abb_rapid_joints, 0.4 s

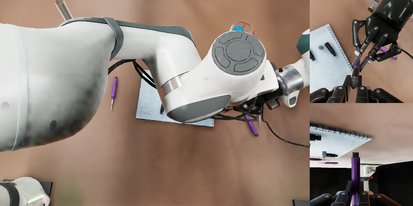R joints 1 27 19 -132 73 113 24, 337 -147 107, -41 86 -31, -90 -43 0, 14. L joints -55 24 -10 -106 7 148 -36, 322 -115 184, 13 -29 -95, -53 -83 18, 14. Camera 111 90 748, 33 2 -94, 6 -100 0
T_ROB_R: MoveAbsJ [1.4,27.4,19.5,-132.2,72.8,112.8,23.9], vmax, fine, tool0;
T_ROB_R: g_MoveTo 13.6;
T_ROB_L: MoveAbsJ [-54.9,24.4,-9.8,-106.3,6.9,148.4,-36.3], vmax, fine, tool0;
T_ROB_L: g_MoveTo 13.8;

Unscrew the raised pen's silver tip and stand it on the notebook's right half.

T_ROB_R: g_MoveTo 0.0;
T_ROB_L: MoveAbsJ [-62.5,24.0,-1.7,-106.3,1.2,148.0,-79.2], vmax, fine, tool0;
T_ROB_L: g_MoveTo 0.0;
